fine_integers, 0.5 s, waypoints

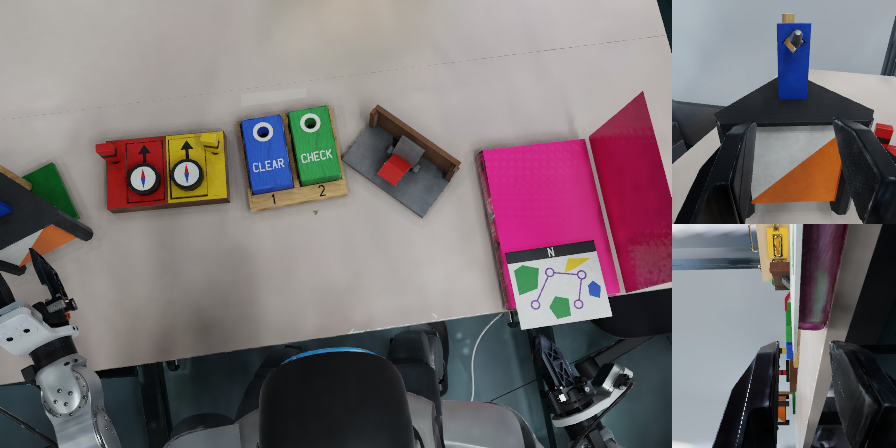R 90 -287 24, 95 31 -1, -1 1 -100, 27. L 243 371 167, 92 38 3, 38 -93 1, 43. Camera 81 0 921, 22 -2 -97, -10 -100 0
9032,-28685,2407,-13403,9858,-9546,2654,24335,37113,16667,-19749,-3967,-20417,4264

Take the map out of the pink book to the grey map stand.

12356,-27748,2603,-13320,9773,-9771,2656,24353,37118,16664,-19751,-3953,-20416,4328
